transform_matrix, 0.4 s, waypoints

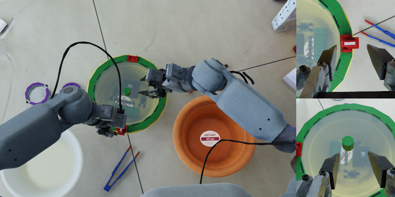R 451 55 207, 14 66 -74, 98 -21 0, 45. L 318 142 193, -7 -33 -94, -98 20 0, 45. Camera 112 53 1433, 23 -1 -97, -6 -100 0
right matrix: 0.157 0.977 0.142 0.451 0.721 -0.212 0.659 0.055 0.675 -0.001 -0.738 0.207; gripper: 0.045
left matrix: -0.183 -0.981 -0.067 0.318 -0.924 0.195 -0.328 0.142 0.335 0.002 -0.942 0.193; gripper: 0.045

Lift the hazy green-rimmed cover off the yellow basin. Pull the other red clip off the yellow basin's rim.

right matrix: 0.145 0.981 0.129 0.448 0.718 -0.194 0.668 0.089 0.681 -0.004 -0.733 0.185; gripper: 0.046
left matrix: -0.185 -0.981 -0.060 0.320 -0.924 0.194 -0.329 0.142 0.334 -0.005 -0.943 0.194; gripper: 0.046
